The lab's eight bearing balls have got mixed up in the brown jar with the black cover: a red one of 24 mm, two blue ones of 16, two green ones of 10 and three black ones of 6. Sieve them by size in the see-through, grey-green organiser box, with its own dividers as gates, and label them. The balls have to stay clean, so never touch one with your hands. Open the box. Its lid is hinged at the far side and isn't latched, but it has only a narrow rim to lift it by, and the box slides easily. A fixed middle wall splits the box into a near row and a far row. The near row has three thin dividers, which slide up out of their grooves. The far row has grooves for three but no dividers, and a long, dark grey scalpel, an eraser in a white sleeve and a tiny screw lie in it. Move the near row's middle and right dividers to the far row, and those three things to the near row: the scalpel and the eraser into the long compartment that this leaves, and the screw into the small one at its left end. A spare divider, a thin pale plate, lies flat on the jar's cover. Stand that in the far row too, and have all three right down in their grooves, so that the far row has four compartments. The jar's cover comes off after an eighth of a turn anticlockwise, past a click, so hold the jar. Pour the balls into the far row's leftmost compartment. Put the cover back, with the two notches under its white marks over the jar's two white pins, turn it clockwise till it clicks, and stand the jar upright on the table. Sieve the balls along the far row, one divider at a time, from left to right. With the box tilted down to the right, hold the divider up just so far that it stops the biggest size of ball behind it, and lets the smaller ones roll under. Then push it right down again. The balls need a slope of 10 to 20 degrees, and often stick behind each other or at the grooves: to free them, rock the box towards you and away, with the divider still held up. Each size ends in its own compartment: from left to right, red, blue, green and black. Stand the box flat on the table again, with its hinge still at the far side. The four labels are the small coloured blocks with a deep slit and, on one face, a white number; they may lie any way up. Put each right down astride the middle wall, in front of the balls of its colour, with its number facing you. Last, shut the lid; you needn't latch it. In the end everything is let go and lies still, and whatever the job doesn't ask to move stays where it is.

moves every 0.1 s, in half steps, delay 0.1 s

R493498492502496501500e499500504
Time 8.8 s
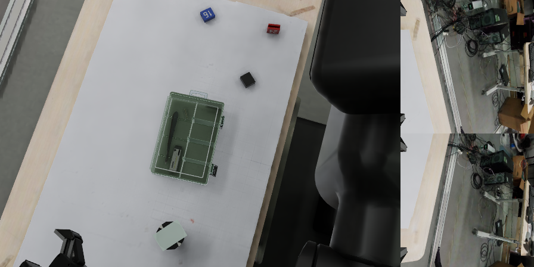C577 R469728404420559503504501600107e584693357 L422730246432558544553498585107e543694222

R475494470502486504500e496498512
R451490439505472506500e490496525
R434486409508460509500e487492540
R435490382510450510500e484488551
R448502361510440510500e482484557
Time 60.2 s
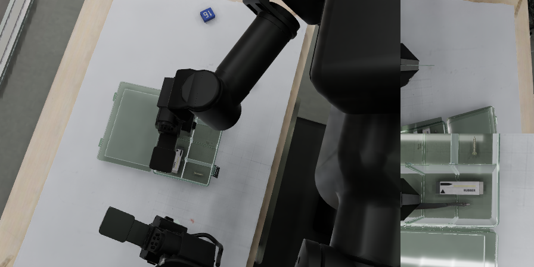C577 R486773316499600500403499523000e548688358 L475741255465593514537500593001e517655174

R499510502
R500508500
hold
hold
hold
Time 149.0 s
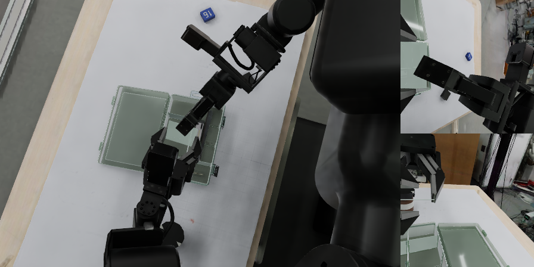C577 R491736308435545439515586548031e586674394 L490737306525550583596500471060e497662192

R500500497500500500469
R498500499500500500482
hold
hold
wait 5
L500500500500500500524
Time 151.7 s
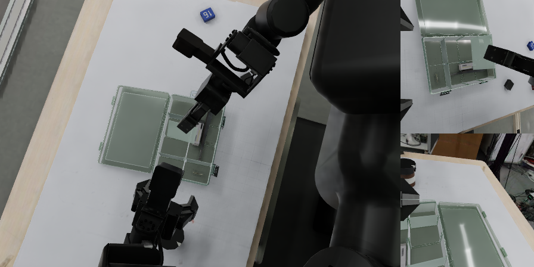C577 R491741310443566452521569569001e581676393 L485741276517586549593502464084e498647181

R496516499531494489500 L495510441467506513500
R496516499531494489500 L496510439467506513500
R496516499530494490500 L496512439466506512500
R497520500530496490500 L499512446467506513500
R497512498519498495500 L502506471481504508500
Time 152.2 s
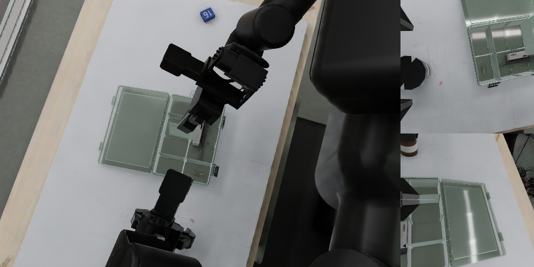C577 R491747311453583472524543587001e573679389 L483745259507598518591501459084e496645182

R497508498514496495500 L505506476485502503500
R500512503518496493500 L497508468482502507500
R497510500518496493500 L500506470482504507500
R498510499514498495500 L501506476486504505500
R499512502518498493500 L503504490493502502500
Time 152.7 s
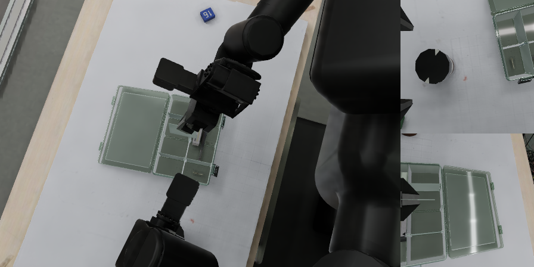C577 R490749312458589484524528593001e567682385 L482746251501600502590500457084e493646184

R502516501523496493500 L504500495
R497512498520496493500
R499512502519496492500
R498512503520496493500
R499514502523496493500
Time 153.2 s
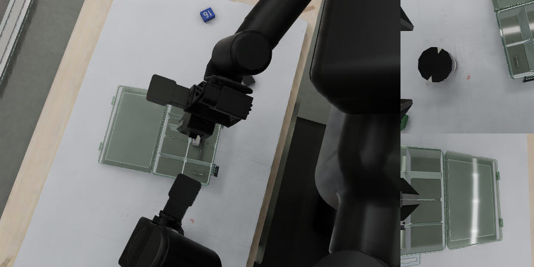C577 R490753313465594501523508597001e561684380 L482747250500600500590500457084e493647185

R500508497514498495500
R498502496
hold
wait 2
R489506494
R482510491
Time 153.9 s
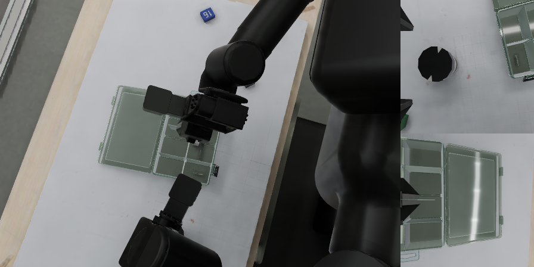C577 R490755313467594508522500598001e557685376 L483747250500600500590500456084e493647185

R483510489
R492512494
R497514498
R498514499
R497512498
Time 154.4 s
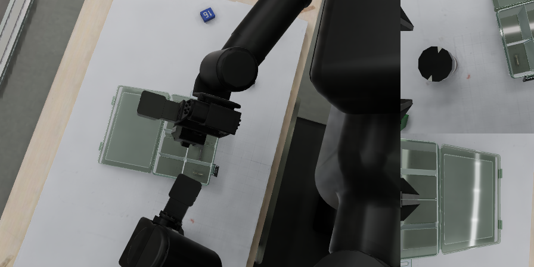C577 R487758312467594508522499598001e555686373 L483747250500600500590500457084e493647185

R496506499
R492502501
R492500501
R493500502
R494500501
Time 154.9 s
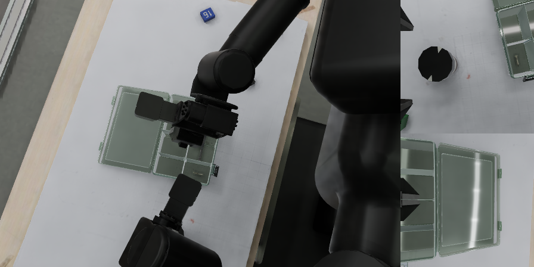C577 R486759312467594508522499598001e554686373 L483747250500600500590500457084e493647185

hold
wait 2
R498500499
R497502500499498502500
R499504502
R500506503
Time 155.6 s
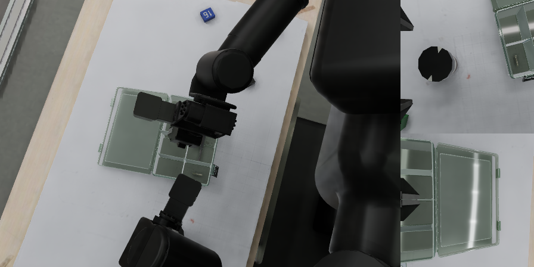C577 R485759311467594507521500598001e554686373 L483747250500600500590500457084e493647185

R502510504
R502512504
R504510505
R506510505
R506508505
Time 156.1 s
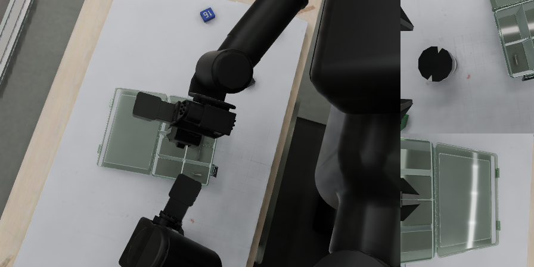C577 R484759311466594507521501598001e554686373 L483747250500600500590500457084e493647185

R506508505
R506508505
R506508505
R506508505
R506508505
R506508505
R506508505
R506508505
R506508505
R506508505
R504502501501498498500
R503496500501496498500
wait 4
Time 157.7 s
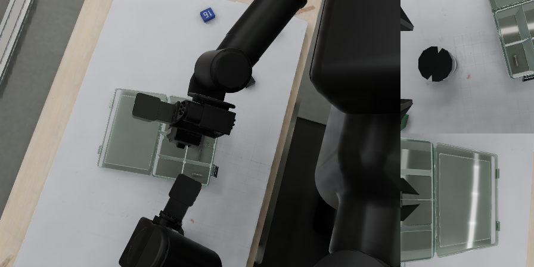C577 R484759311466594506519500598001e553686373 L483747250500600500590500457084e493647185

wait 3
R500502500500498500500
hold
R498504499
R498508499
R498508499
R500508500
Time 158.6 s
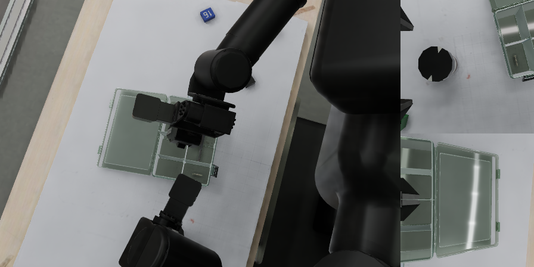C577 R484759311466594506518500598001e553685373 L483747250500600500590500457084e493647185

R500508500
R500506500
R502506501
R503506500
R503506500
R502506501
R502504501
R502504501
R502504501
R502504501
R502504501
R502504501
R502504501
R502504501
R503498500
R503492500
R503492500
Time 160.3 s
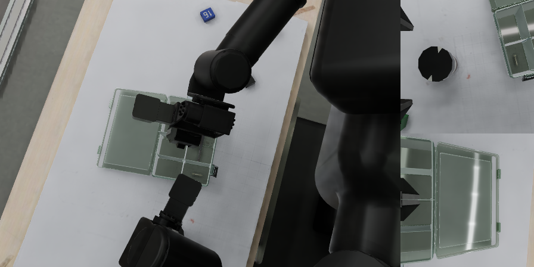C577 R484760311466594506518500598001e553685373 L483747250500600500590500457084e493647185

R500494497
R498496499
R498498499
R498496499
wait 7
R500502497
R501502496
R500504497
R498506496
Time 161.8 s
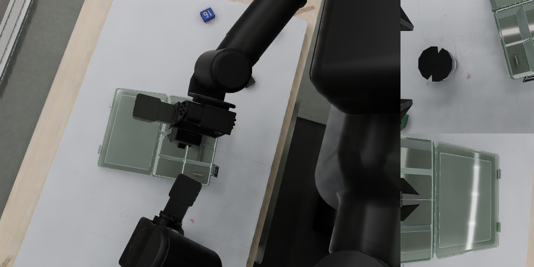C577 R485759311466594506518500598001e553685373 L483747250500600500590500457084e493647185

R498508496
R498506496
R500504497
R501504498
R501504498
R501504498
R501504498
R501504498
R501504498
R501504498
R503504500
R503504500
R503504500
R503504500
R503504500
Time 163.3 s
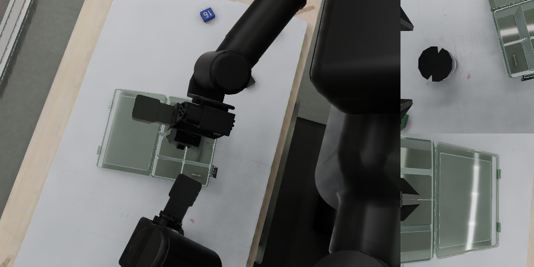C577 R484760311466594506519500598000e553686372 L483747250500600500590500457084e493647185

R503498500
R503492500500500497500
R501492498
R496494502
R494494501
R496496502
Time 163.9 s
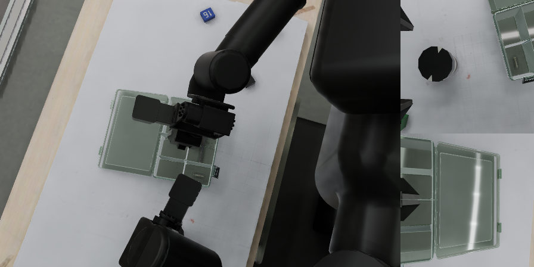C577 R485760310467594506519500598001e553686372 L483747250500600500590500457084e493647185

R496496502
R494496501
R496494499
R496496499
R496496499
R496496499
R496496499
R496496499
R496496499
R497496500
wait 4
R501504498502500501500
R501510498502500504500
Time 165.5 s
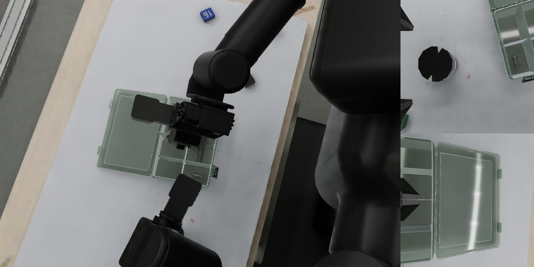C577 R484759310467594506518500598001e553686372 L483747250500600500590500457084e493647185

R505510496502500507500
R511508496500502510500
R511508496500500513500
R515510497503500512500
R515514497503500510500
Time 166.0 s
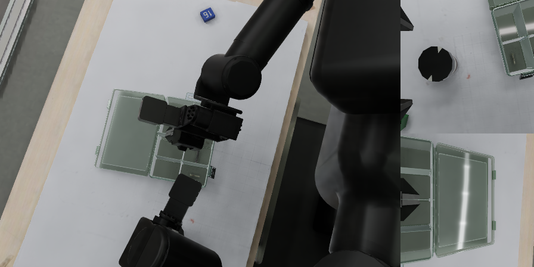C577 R484760310457590508519500598001e556687372 L483747250500600500590500457084e493647185

R512518497
R510520500500500503500
R509518502
R511514499
R508508499
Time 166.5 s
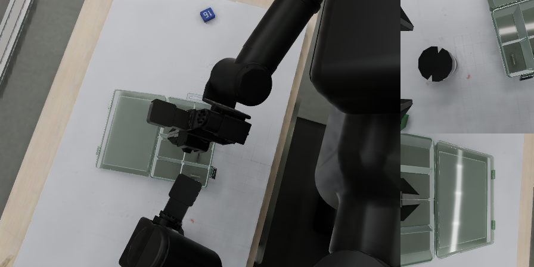C577 R485762310453588509520500598001e558687372 L483747250500600500590500457084e493647185

R506506499
R506506499
R507506498
R507506498
R506506499
R506506499
R507506498
R507506498
R506506499
R506506499
R507506498
R506512499
R504518498
R504520498
R507520498
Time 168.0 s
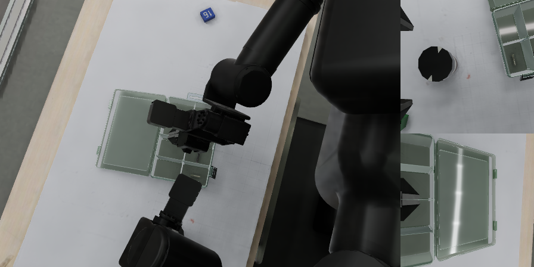C577 R485764310453588509520500598001e558688371 L483747250500600500590500457084e493647185

R506514499
R507512498
R504514498
R505516496
R507516498
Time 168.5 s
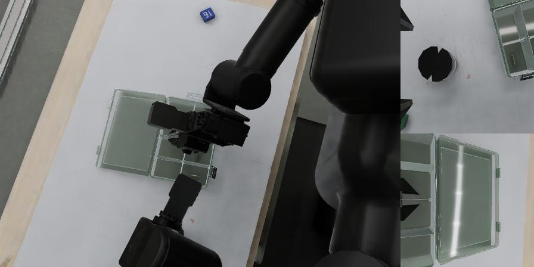C577 R484767310453588509520500598001e558688370 L483747250500600500590500457084e493647185

R507510498
R507508498
R507508498
R508506499
R508506499
R508508499
R508508499
R508506499
R508506499
R508506499
R508506499
R508508499
R507506500
R507506500500498500514
R507506500500498500514
R506504499501500498510
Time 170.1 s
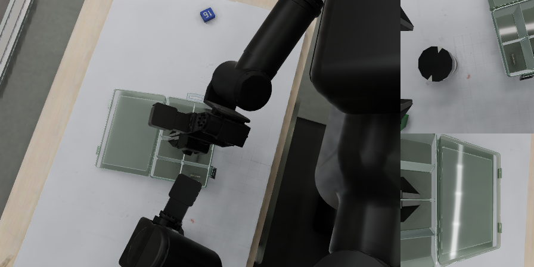C577 R485768310453588509519500598007e558688370 L483747250500600500590500457084e493647185

hold
hold
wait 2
R499470502 L503524510
R499440502 L507546520500504500500
R493442500 L511542519
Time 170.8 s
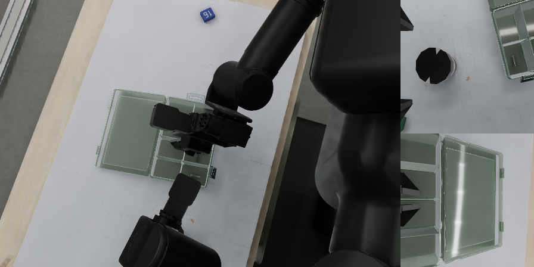C577 R486765310454588510519499598013e559688371 L482749251499600500590501456084e492648187

R494446505497490508500 L509542515
R500440510495480509500 L509552515501502498500
R501454516493472512500 L509550512
R502470514492468514500 L506542502
R507480520495468514500 L504524501
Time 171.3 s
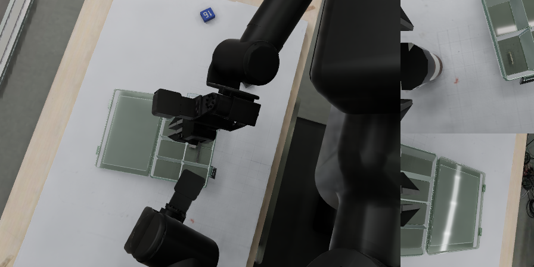C577 R486752311447585497503505600013e560682382 L484761255500600501589500454084e491654192

R505478516492468514500 L504508501
R505480519492468514500 L503502502
R504480521495468514500 L503502502
R505480519495468514500 L503502502
R504480518492468514500 L503502502
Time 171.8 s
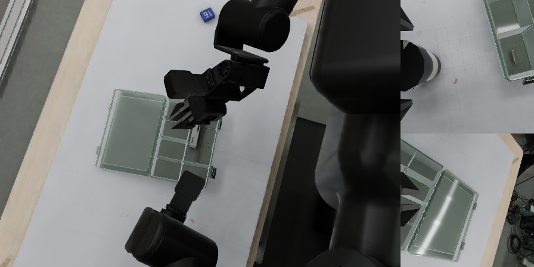C577 R487747315441576474472511595013e563673396 L484763254500600500589500454084e491656193

R505480519493468512500 L503502502
R505480519495470514500
R504480518492470514500
R507482518493468512500
R505482524495470514500
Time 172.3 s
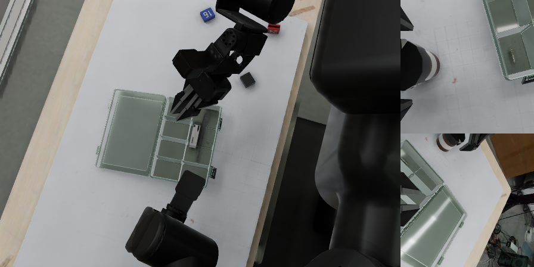C577 R488741318443566450443513581013e567663404 L484763255500600500589500454084e491656193

R504482521492470514500
R506484522493468512500
R506484522495468514500
R503482522493470515500
R504484521493470512500
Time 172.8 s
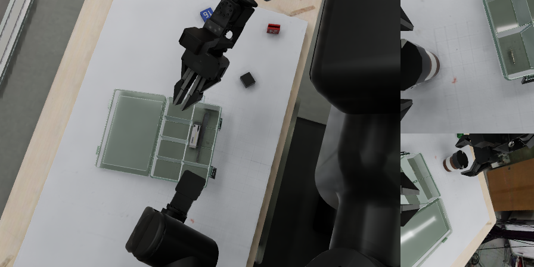C577 R490736322454554430420509559013e568658408 L484763255500600500589500454084e491656193

R504486521494472511500
R501488518496478512500
R501490516495482509500
R503490512497482508500
R500490510497482508500
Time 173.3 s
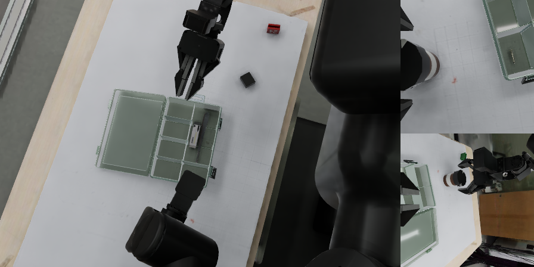C577 R492732325467546418408504539013e567656409 L484763255500600500589500454084e491656193

R500488510495482509500
R498490509497486508500
R499496504498494503500
hold
hold
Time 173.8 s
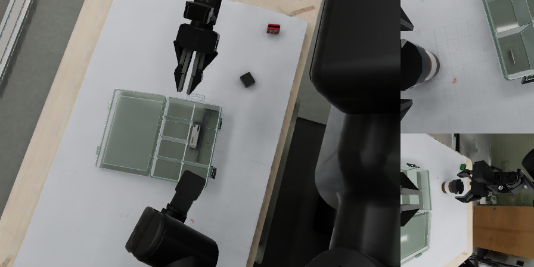C577 R492730327474542413404500529013e566657408 L484763255500600500589500454084e491656193

hold
hold
L500500500500500500460
L500500500500500500460
L500500500500500500468
L500500500500500500482
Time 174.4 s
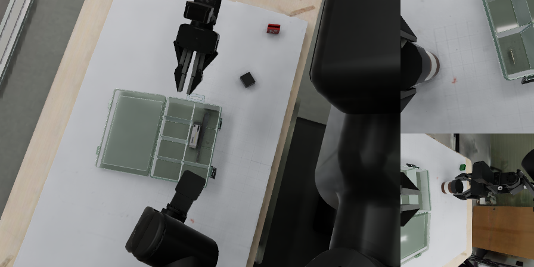C577 R492730327474542413404500529013e566657408 L484763255500600501589500454059e491656193

L500500500500500500481
L500500500500500500481
hold
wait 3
R492506484502498501540 L500472500
R486512466503498500540 L500446500
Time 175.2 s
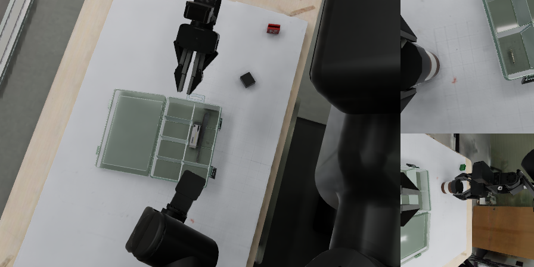C577 R492731326474542413404500528019e565657408 L484762255501600500589500454059e491655193

R487506475500500500540 L495432514503504500490
R496500492500500500540 L495432526507508500490
R500502503502500501530 L493456520506506502490
R499502502500500500516 L494470531509508502490
L495470552516514499490
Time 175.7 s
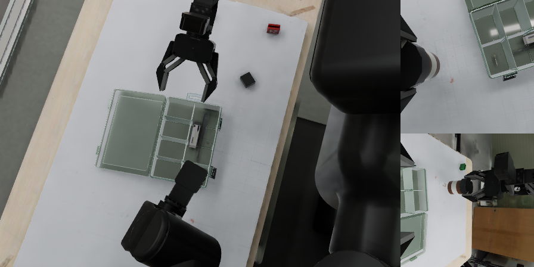C577 R490732323475543413404500528083e563659406 L484749260501600505587501450059e489649190

L495470559518516499490
L492470560517516501490
L492468562518516499490
L490470558517514501490
L490470558517514501490
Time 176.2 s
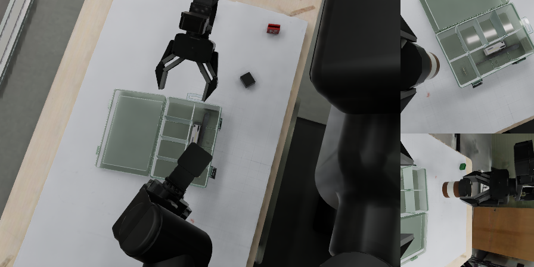C577 R490732323475543413404500528084e563660406 L484742275505598520579509439059e487647192

L493468565518518499490
L490470558516516499490
L490472558517514501490
L492472562517514501490
L493472558514514501490
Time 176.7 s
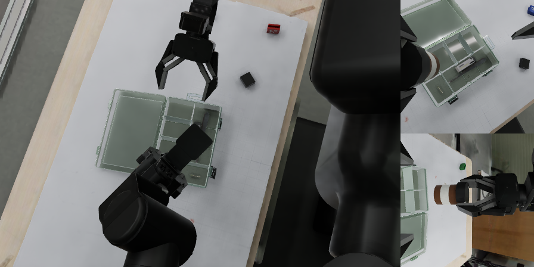C577 R490732323475543413404500528084e563660406 L484735290510593534570518431059e484647195

L493482535510508500490
L499494527
L502500530502502501490
L507498533
L503500525
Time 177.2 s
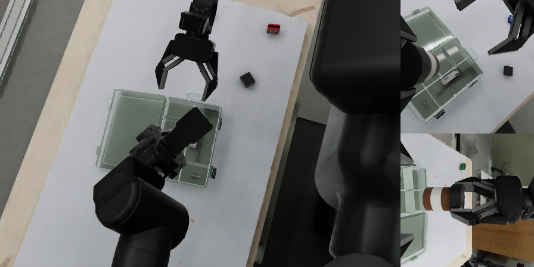C577 R490732323475543413404500528084e563660406 L484732300512591539566522428059e481648201

L504500521
L502500517
L503500515
L502500514503500500490e502512507
L502500514e502512507
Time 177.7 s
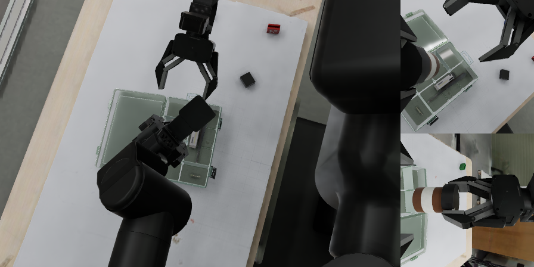C577 R490732323475543413404500528084e563660406 L485732305512591540565523428059e480649205

L503500512
L501498508
hold
hold
hold
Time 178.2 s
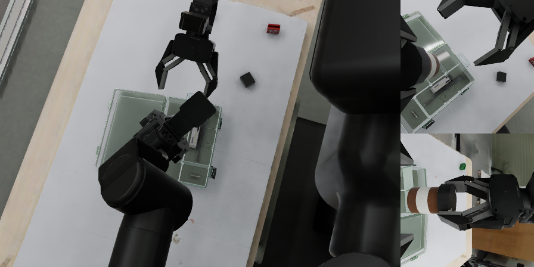C577 R490732323475543413404500528084e563660406 L485732307512591541566523428059e480651206

hold
R494512475
R487522455
R491518463
R495518474
R492520474
R495516471
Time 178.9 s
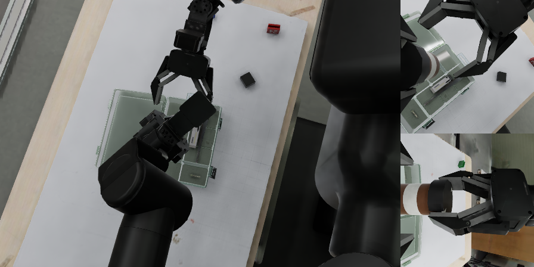C577 R487736315475542413404500528084e559664402 L485732307512591541566523428059e480651206

R496514479
R498512486
R499510489
R499510489
R497510488
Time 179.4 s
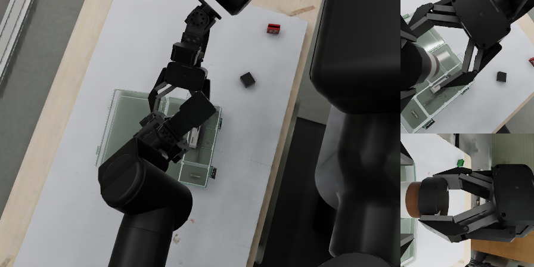C577 R486738310475542413404500527084e557667399 L485732307512591541566523428059e480651206

R497510488
R499510489
R500508490
R501506496
R502504501
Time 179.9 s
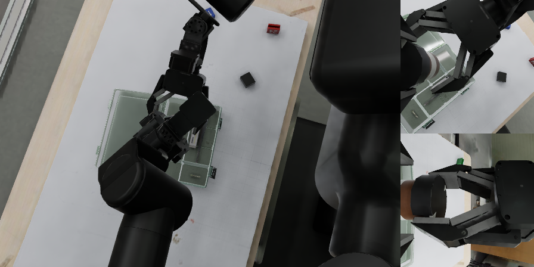C577 R485739307475542413404500527084e555668398 L485732307512591541566523428059e480651206

R502504501
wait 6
R500500500502502501460
R500500500502502501460
R502500501500500500460
R500500503500500500475
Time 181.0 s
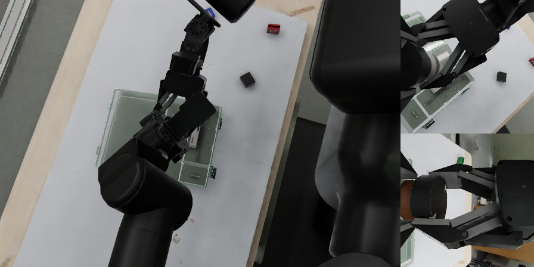C577 R485740307474543413404499528052e556669398 L485732307512591541566523428059e480651206

R502500501500500500480
R502500501500500500480
R502500501500500500480
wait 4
L500500500498490496490
L500500500497480490490
L500500500497472488490
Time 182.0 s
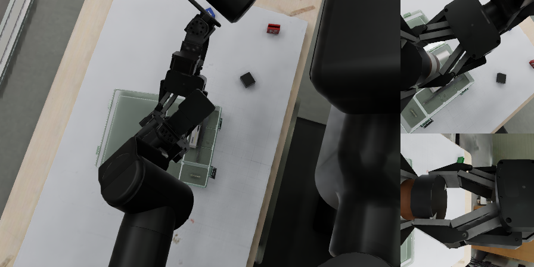C577 R485740307474543413404499529050e556669398 L485732307513591540570521431059e480652206

L500500500495466486490
L500502500495466484490
L500502500495464484490
L500500500497464485490
L499500502497464485490
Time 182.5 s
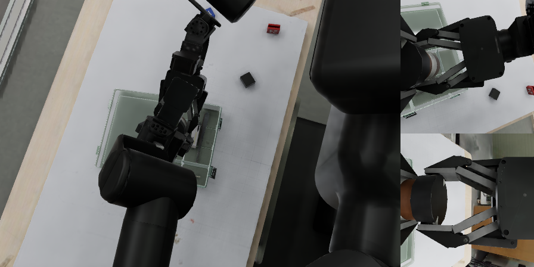C577 R485740307474543413404499529050e556669398 L486732307512591540589508456059e483657208

L497500500495464484490
L497502500495464484490
L497502498495470486490
L498502499497476490490
L498502499499482492490
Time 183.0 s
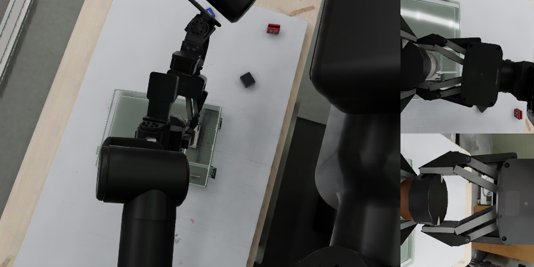C577 R485740307474543413404499529050e556669398 L486732307512591540598494483059e487665210

L497502498498484493490e505508504
L497502498498490496490e498500503
L497502498
L497502498
L497502498
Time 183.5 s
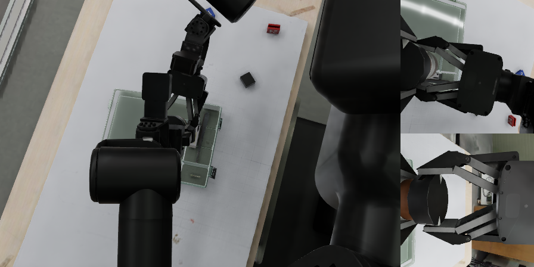C577 R485740307474543413404499529050e556669398 L486732307512590541599491492059e489667210

L497502498
L497502498
L497502498
L497500498
L497500498
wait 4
L496494495
L496486492
L496480489
R502508507 L496478489
R503514510 L496476492e485476491
R505520514505500496490 L496476492e483474489
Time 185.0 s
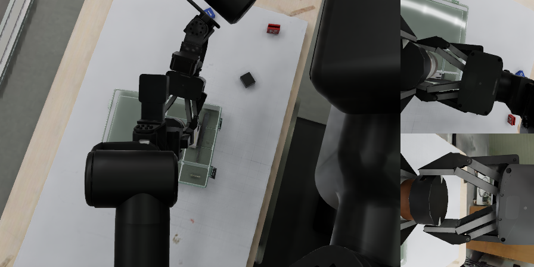C577 R485737305474540412404498528050e555669397 L485729305512591540599490492059e488666209

R505526519506502495490 L495482496
R507532523508502493490 L499490502
R509534525509502492490 L500492503
R509536525510502493490 L500492503
R509536525509502495490 L500494503
